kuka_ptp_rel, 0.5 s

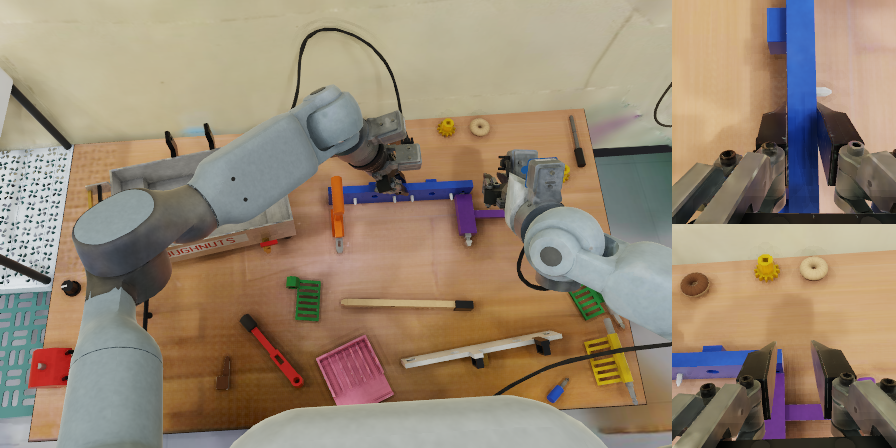R joints -7 18 -51 119 101 -13 48, 522 -286 133, 71 -1 -71, -1 -100 1, 24. L joints -6 -79 56 -58 -28 32 51, 549 -140 40, -1 -50 -87, -100 0 0, 16. Camera 101 26 965, 38 -2 -92, -6 -100 0

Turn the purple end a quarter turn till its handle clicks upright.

R: PTP_REL {A1 0.23, A2 3.58, A3 0.11, A4 1.00, A5 0.81, A6 0.47, A7 4.68}
R: GRIP(23.6)
L: GRIP(0.0)
